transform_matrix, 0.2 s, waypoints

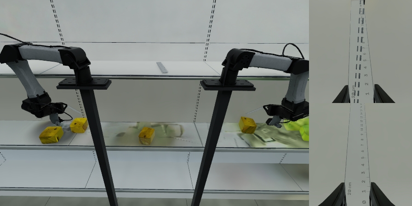R 237 -733 -257, 96 5 -29, -4 100 7, 27. L 225 602 -253, 94 -9 -33, 6 99 -10, 27. Camera -614 -1 255, 87 1 -50, 1 -100 0
right matrix: -0.288 -0.036 0.957 0.237 0.056 0.997 0.055 -0.733 -0.956 0.069 -0.285 -0.257; gripper: 0.027
left matrix: -0.340 0.057 0.939 0.225 -0.070 0.994 -0.086 0.602 -0.938 -0.095 -0.334 -0.253; gripper: 0.027

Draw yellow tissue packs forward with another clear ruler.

right matrix: -0.274 -0.045 0.961 0.237 0.068 0.996 0.066 -0.728 -0.959 0.083 -0.270 -0.282; gripper: 0.016
left matrix: -0.326 0.074 0.942 0.223 -0.067 0.993 -0.101 0.607 -0.943 -0.096 -0.319 -0.280; gripper: 0.015
